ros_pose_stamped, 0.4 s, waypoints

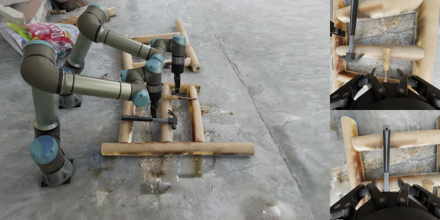R 532 -60 152, 0 0 -100, 24 97 0, 71. L 687 123 141, -6 -26 -96, 12 96 -27, 69. Camera 445 -1007 1119, 10 70 -71, 99 -15 0
right_pose: {position: {x: 0.5320, y: -0.0603, z: 0.1517}, orientation: {x: 0.119, y: 0.993, z: 0.002, w: 0.002}}
right_gripper: {position: 0.0707}
left_pose: {position: {x: 0.6871, y: 0.1234, z: 0.1410}, orientation: {x: -0.064, y: -0.989, z: 0.133, w: 0.022}}
left_gripper: {position: 0.0691}

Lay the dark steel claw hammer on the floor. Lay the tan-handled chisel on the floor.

right_pose: {position: {x: 0.5328, y: -0.0611, z: 0.1246}, orientation: {x: 0.119, y: 0.993, z: 0.002, w: 0.001}}
right_gripper: {position: 0.0576}
left_pose: {position: {x: 0.6862, y: 0.1177, z: 0.1166}, orientation: {x: -0.064, y: -0.989, z: 0.133, w: 0.022}}
left_gripper: {position: 0.0582}
